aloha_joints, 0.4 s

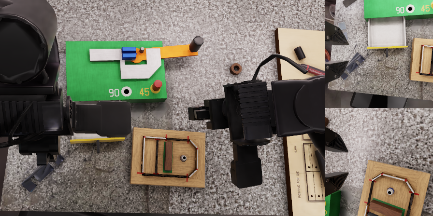R joints -53 -39 64 -98 62 -63 63, 402 -111 57, 22 12 -97, -46 89 1, 38. L joints -91 50 -104 -132 127 72 51, 228 158 127, 1 0 -100, -94 -34 0, 30. Camera 142 55 866, 28 -9 -96, 30 -94 18
[-1.588, 0.880, -1.812, -2.309, 2.220, 1.259, 0.884, 0.29, -0.927, -0.687, 1.122, -1.714, 1.078, -1.098, 1.107, 0.37]

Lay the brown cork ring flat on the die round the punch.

[-1.588, 0.880, -1.812, -2.309, 2.220, 1.259, 0.884, 0.30, -1.038, -0.632, 1.123, -1.529, 1.298, -1.246, 0.810, 0.38]
